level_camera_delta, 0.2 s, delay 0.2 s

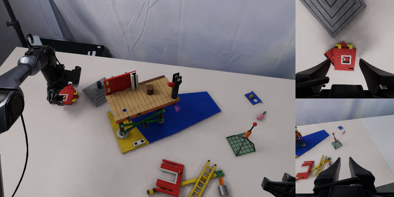R 329 518 164, 25 70 68, 94 1 -35, 24. L -334 694 562, -4 99 11, -1 11 -99, 85. Camera 734, 0 79 61, 100 0 0

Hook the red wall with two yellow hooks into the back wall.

R500500500500500500501 L500512504496500500501
